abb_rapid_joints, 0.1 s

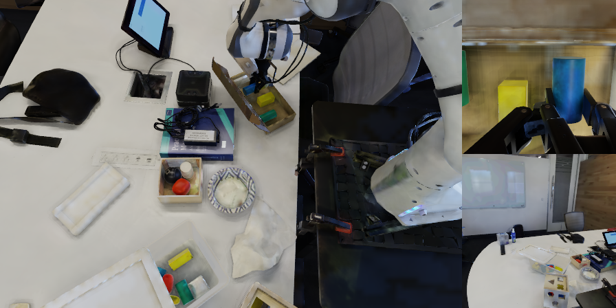R joints -36 55 -13 -107 46 155 60, 372 -437 38, 10 10 -99, 55 -84 -3, 31. Camera 407 298 914, 3 -45 -89, -100 -7 0
MoveAbsJ [-35.9,54.8,-12.8,-106.9,45.6,154.7,59.8], vmax, fine, tool0;
g_MoveTo 31.0;

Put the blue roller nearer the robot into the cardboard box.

MoveAbsJ [-37.9,57.3,-10.2,-105.0,47.7,157.8,57.2], vmax, fine, tool0;
g_MoveTo 0.3;
